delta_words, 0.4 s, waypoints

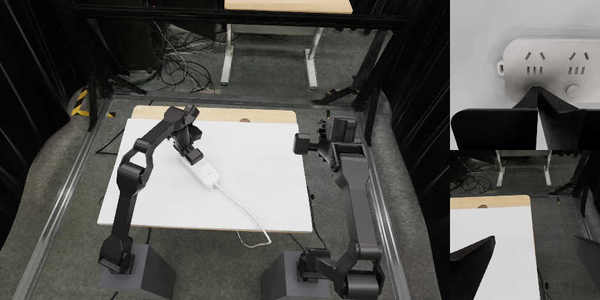R 307 692 483, 6 65 76, 100 1 -8, 86. L -158 934 574, -1 100 -1, 67 0 -75, 0. Camera 976, 1 84 54, 100 -1 0

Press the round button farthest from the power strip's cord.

R right 0 L left 1 up 23 near 1 tipaway 0 open 34
